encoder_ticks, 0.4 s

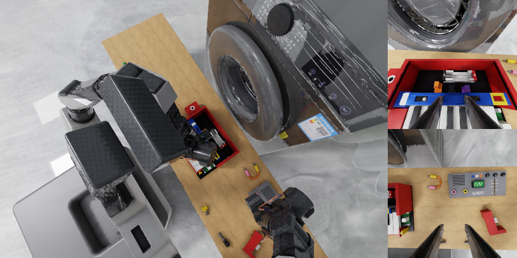R joints 5 91 -59 33 -1 6, 285 -314 493, 1 0 -100, -5 -100 0, 30. L joints -62 129 -79 8 45 -48, 292 -21 421, 51 1 -86, 1 -100 0, 28. Camera 186 -105 1167, 13 19 -97, 83 -56 0
2102,3086,1379,2429,2037,2120,30,1344,3515,1144,2134,2557,1506,28

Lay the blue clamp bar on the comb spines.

2102,3086,1379,2429,2037,2120,30,1348,3526,1151,2114,2555,1509,14
